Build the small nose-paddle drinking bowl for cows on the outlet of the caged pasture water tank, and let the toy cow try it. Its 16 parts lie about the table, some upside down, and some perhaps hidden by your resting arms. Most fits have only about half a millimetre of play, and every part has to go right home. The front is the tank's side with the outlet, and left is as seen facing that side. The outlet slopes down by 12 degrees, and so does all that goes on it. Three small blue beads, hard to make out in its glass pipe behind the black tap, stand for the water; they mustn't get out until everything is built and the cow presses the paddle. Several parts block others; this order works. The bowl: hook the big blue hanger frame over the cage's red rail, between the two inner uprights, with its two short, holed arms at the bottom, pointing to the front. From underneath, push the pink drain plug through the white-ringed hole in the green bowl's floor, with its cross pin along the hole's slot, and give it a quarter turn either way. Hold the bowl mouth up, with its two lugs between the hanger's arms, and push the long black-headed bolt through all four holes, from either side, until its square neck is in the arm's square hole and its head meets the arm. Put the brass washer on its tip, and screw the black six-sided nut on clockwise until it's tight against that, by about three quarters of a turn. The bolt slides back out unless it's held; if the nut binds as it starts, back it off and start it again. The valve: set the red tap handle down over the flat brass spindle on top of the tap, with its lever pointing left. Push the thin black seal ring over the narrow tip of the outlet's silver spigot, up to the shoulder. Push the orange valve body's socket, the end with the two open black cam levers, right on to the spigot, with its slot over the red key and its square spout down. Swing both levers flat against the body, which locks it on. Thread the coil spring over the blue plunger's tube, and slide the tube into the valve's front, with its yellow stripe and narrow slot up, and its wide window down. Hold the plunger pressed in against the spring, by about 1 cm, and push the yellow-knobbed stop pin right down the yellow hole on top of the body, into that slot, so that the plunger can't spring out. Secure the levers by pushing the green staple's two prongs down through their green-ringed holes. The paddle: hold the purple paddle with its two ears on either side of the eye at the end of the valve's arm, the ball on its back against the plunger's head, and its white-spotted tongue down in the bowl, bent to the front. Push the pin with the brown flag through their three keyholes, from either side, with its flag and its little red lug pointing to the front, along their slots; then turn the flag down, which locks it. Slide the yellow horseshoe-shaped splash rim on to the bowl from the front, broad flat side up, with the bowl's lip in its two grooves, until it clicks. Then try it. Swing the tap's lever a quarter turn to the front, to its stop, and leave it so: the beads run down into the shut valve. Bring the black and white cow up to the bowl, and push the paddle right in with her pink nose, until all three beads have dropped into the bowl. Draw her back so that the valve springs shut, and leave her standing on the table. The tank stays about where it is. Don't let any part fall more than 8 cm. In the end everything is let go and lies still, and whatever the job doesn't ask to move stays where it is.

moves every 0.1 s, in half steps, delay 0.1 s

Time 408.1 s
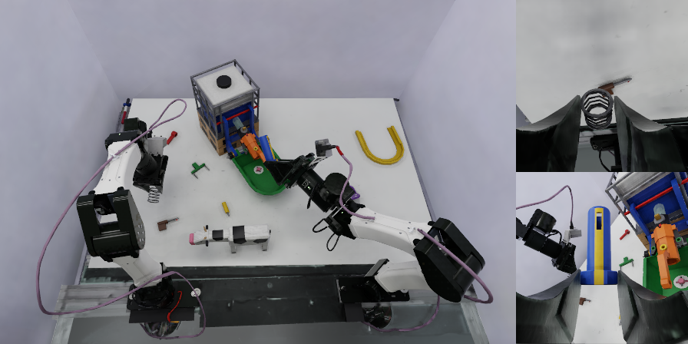C559 R516682371435487575555561557038 L430719371507598520599495491035

R515510511502512491490 L573450523514496472490
R512508510501510494490 L585444530518498469490
R510506506501506496490 L571454523515498474490
R507506505501506496490 L573452523514500472490
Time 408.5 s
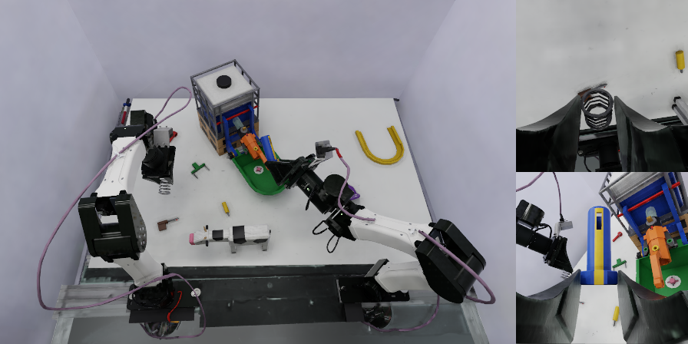C559 R517683372438488578558559556038 L439713375515595526599487492035

R505504503 L574448527514498470490
R504504501 L585440532515500468490
L571452525512500473490
L573454525510502471490
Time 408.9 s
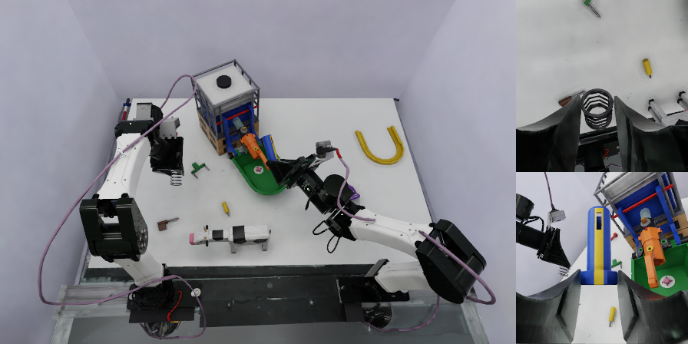C559 R518683372439489579560558555038 L448706379524592532597478492035

L575454526510500469490
L585446534511502467490
L572460527508502472490
L572464529508504470490
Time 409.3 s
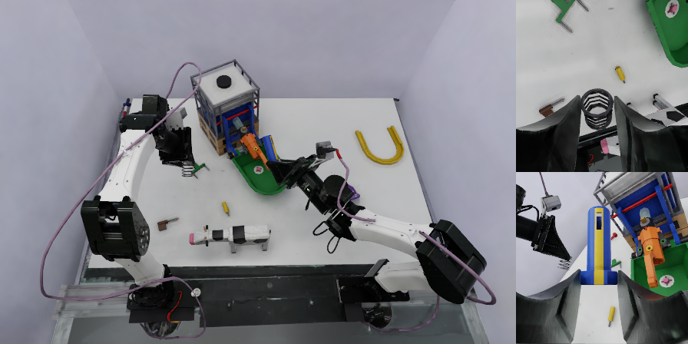C559 R518683372439489579560558555038 L457699382533587537594468491035

L575464533508504470490
L585452543511504465490
L574458539510504471490
L574456539510504469490
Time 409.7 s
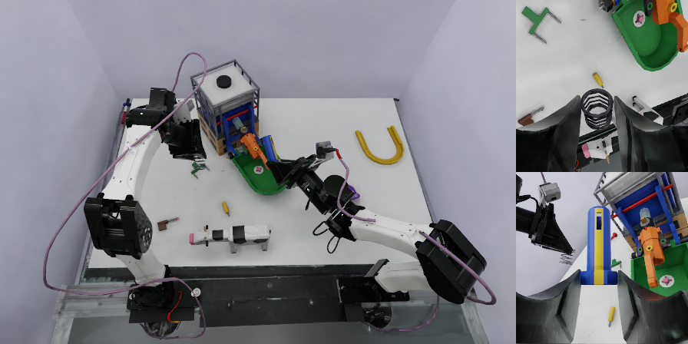C559 R518683372439489579560558555038 L466694386542582539591459490035

L577454540510506469490
L586446544511506465490
L572456537510508469490
L574454537510508469490
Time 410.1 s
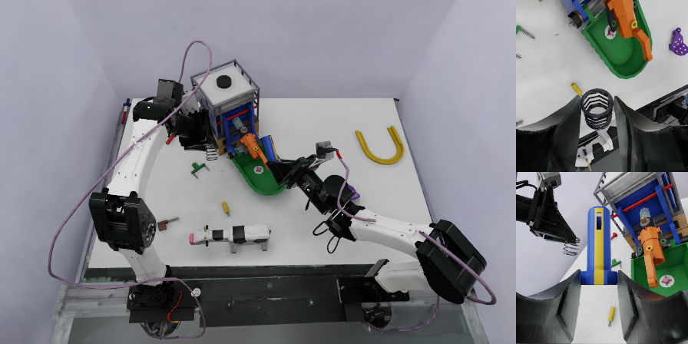C559 R518683372439489579560558555038 L475688390550576540586450489035

L576450538509508467490
L588442544513508464490
L575452535512508469490
L575450535510510469490
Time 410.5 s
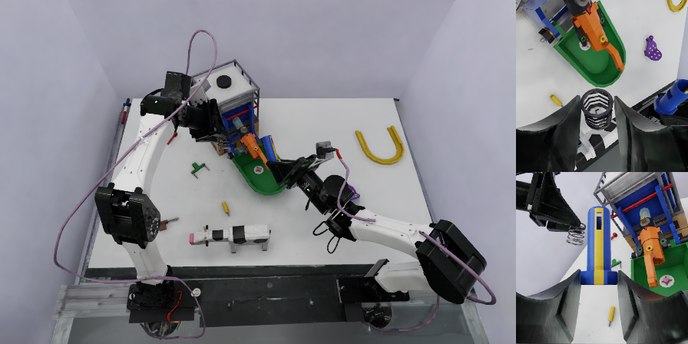C559 R518683372439489579560558555038 L485683394559570542580441487035

L576444536511510467490
L588436544513512464490
L573452533510510469490
L570452530510512469490
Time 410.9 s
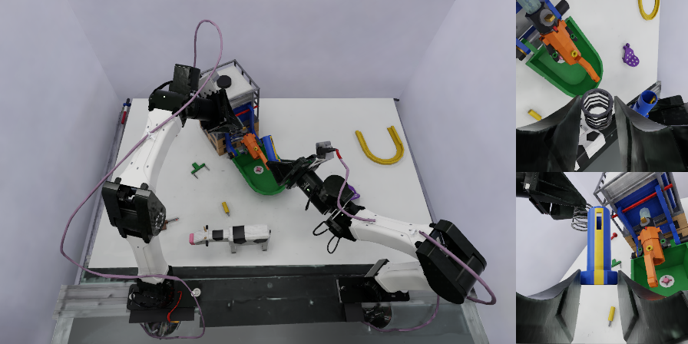C559 R518683372439489579560558555038 L494676399567561542572433484035

L565454526510512471490
L563450527512512471490
L562452523512512473490
L553458519511512475490
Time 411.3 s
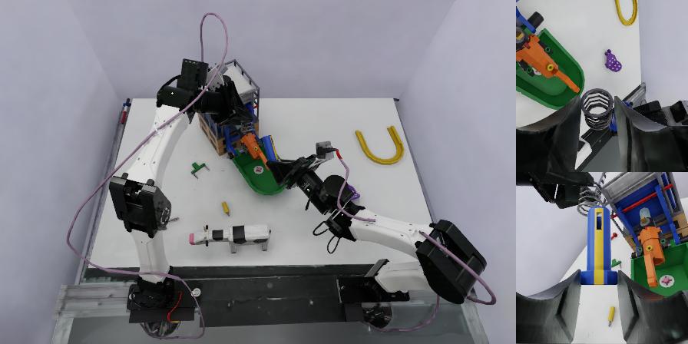C559 R518683372439489579560558555038 L501672402573555542565426482035

L543464517510510479490
L535474509511510483490
L531482501510510488490
L532488495510510488490
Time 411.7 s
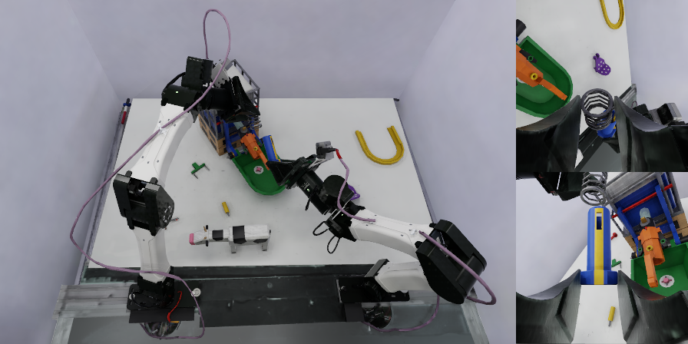C559 R518683372439489579560558555038 L505669403576550542561423481035

L530494489508510490490
L528496486508508490490
L525484484510508490490
L520472487514508489490
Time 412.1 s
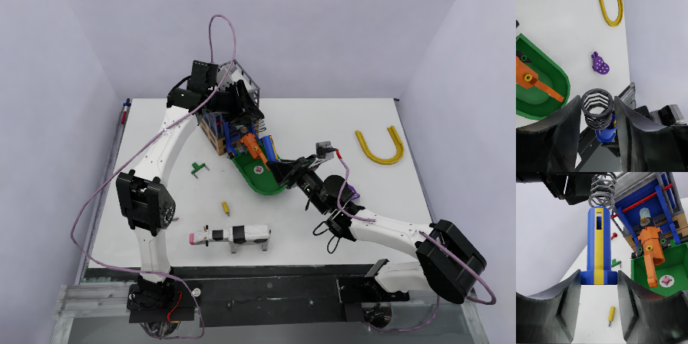C559 R518683372439489579560558555038 L508674402577551539561422483035

L514462491516506488490
L508460492516506490490
L508464492514506491490
L507466492515506493490
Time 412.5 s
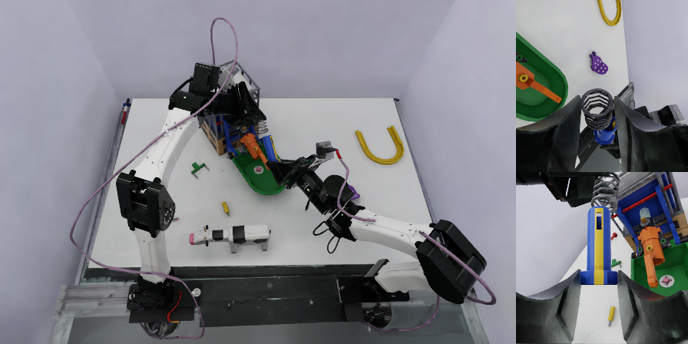C559 R518683372439489579560558555038 L509673402577550540560422482035

L507468492515506493490
L507470492513506493490
L507476494509506494490
L505488497505504495490
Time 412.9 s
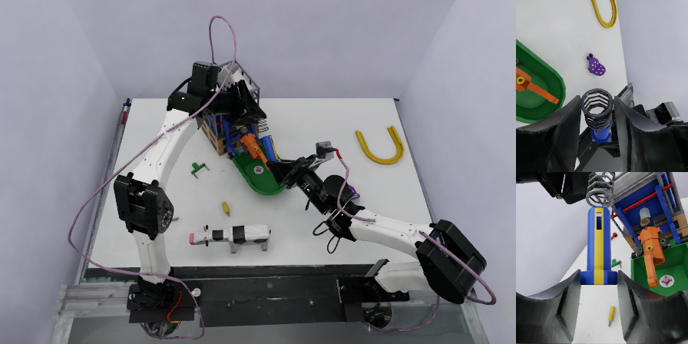C559 R518683372439489579560558555038 L509669401579545541557421477035

L504502501
L502506502
L500504500
L500504500
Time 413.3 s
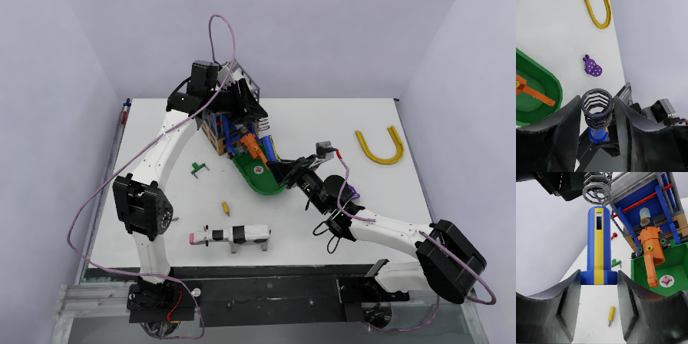C559 R518683372439489579560558555038 L510669401580544541556421475035

L498504502
L498504500
L498504500
L498504500
L500504500
L500504500
L501506496500500502490
L503508493502498502490
L504510489504498501490
L503502487510496500490
L502490489514494499490
L501482494518492498490
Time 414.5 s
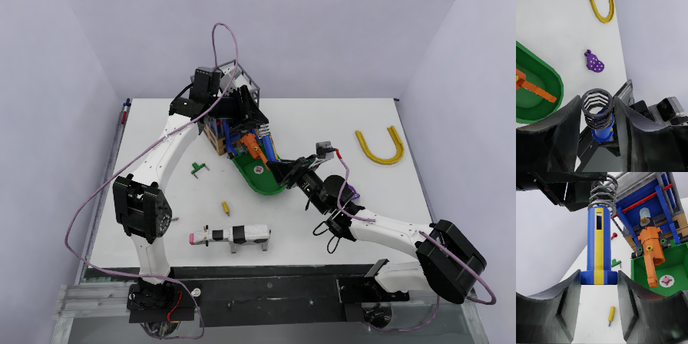C559 R518683372439489579560558555038 L511673397580545539556421476035

L502482500516492497490
L502486502510494498490
L504492501506496499490
L502496502
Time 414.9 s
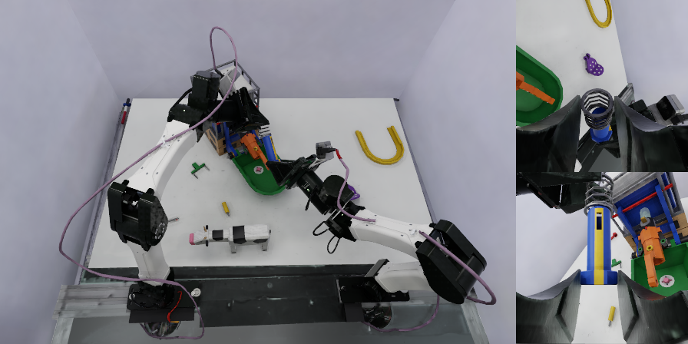C559 R518683372439489579560558555038 L511671396580542543556421473035

hold
L498496502504496501490
L497494503504496501490
L497496503504496501490
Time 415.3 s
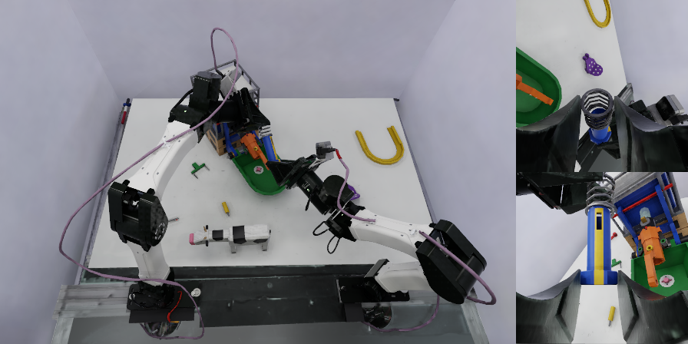C559 R518683372439489579560558555038 L511672396580542543555421473035

L497496503
L498496502
L498496502
hold
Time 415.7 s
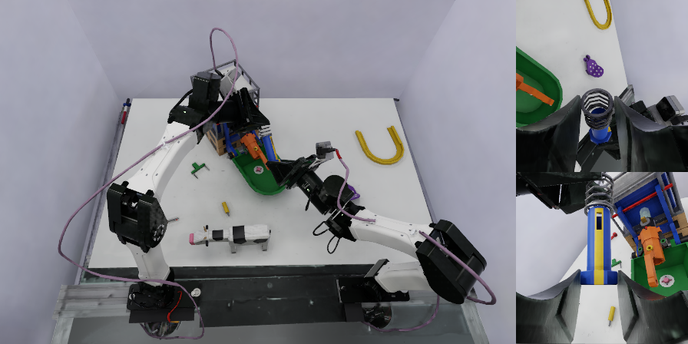C559 R518683372439489579560558555038 L511671396579542544556422473035

hold
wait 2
L502500498
L503502495502500502490
L506504489
